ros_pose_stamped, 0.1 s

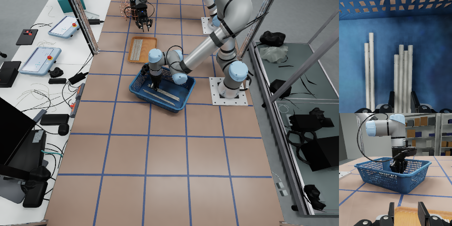R 612 -81 158, -21 97 -14, 98 21 -5, 35. L 514 379 28, 0 0 -100, -47 -88 0, 24. Camera 459 1128 1024, -3 -48 -87, -100 0 4
right_pose: {position: {x: 0.6116, y: -0.0811, z: 0.1580}, orientation: {x: -0.487, y: -0.577, z: -0.398, w: 0.521}}
right_gripper: {position: 0.0352}
left_pose: {position: {x: 0.5143, y: 0.3787, z: 0.0283}, orientation: {x: -0.970, y: 0.242, z: 0.002, w: 0.000}}
left_gripper: {position: 0.0240}

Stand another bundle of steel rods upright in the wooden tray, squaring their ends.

right_pose: {position: {x: 0.6115, y: -0.0813, z: 0.1580}, orientation: {x: -0.487, y: -0.577, z: -0.397, w: 0.521}}
right_gripper: {position: 0.0357}
left_pose: {position: {x: 0.5170, y: 0.3667, z: 0.1103}, orientation: {x: -0.971, y: 0.239, z: -0.006, w: 0.001}}
left_gripper: {position: 0.0003}
